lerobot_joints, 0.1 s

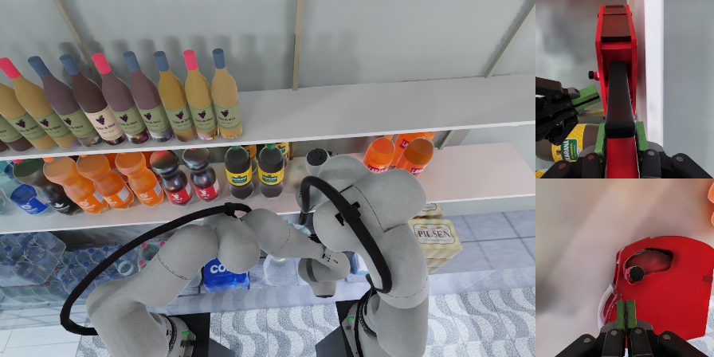R joints -114 -23 128 -140 0 164 43, 530 -287 78, 24 -25 -94, -42 -90 14, 0. L joints -47 67 -28 -94 137 86 -55, 428 -268 29, 98 -17 -1, -1 0 -100, 25. Camera -126 -9 1116, 57 -3 -82, -8 -100 -2
{"right_j1.pos": -113.8, "right_j2.pos": -23.4, "right_j3.pos": 127.7, "right_j4.pos": -140.2, "right_j5.pos": -0.2, "right_j6.pos": 164.5, "right_j7.pos": 43.5, "right_grip.pos": 0, "left_j1.pos": -47.4, "left_j2.pos": 67.0, "left_j3.pos": -28.3, "left_j4.pos": -93.8, "left_j5.pos": 136.6, "left_j6.pos": 86.5, "left_j7.pos": -54.7, "left_grip.pos": 29}

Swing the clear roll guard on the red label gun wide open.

{"right_j1.pos": -116.1, "right_j2.pos": -25.1, "right_j3.pos": 129.9, "right_j4.pos": -139.7, "right_j5.pos": 0.6, "right_j6.pos": 166.5, "right_j7.pos": 42.6, "right_grip.pos": 0, "left_j1.pos": -47.4, "left_j2.pos": 67.0, "left_j3.pos": -28.3, "left_j4.pos": -93.8, "left_j5.pos": 136.5, "left_j6.pos": 86.5, "left_j7.pos": -54.7, "left_grip.pos": 0}
